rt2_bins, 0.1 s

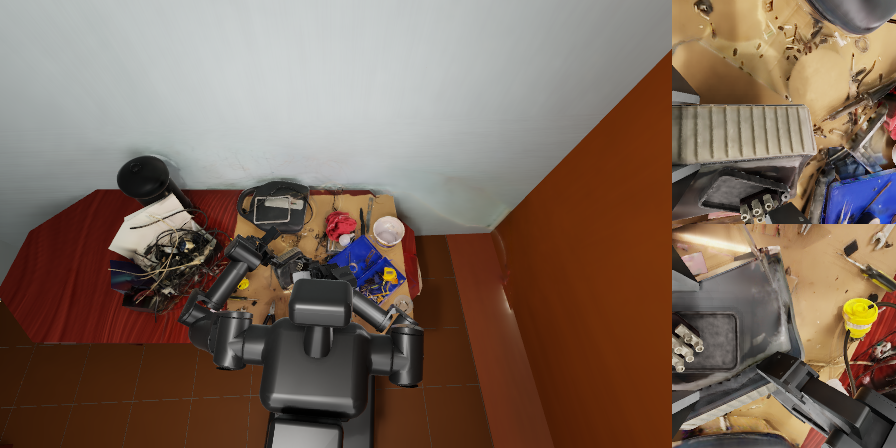R 372 142 125, 29 63 -72, 83 21 51, 73. L 398 245 117, 9 -45 -89, -71 -65 26, 42. Camera -94 -47 1461, 46 3 -89, 8 -100 1

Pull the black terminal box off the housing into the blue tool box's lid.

0 130 130 125 128 128 128 83 128 128 128 128 128 128 255
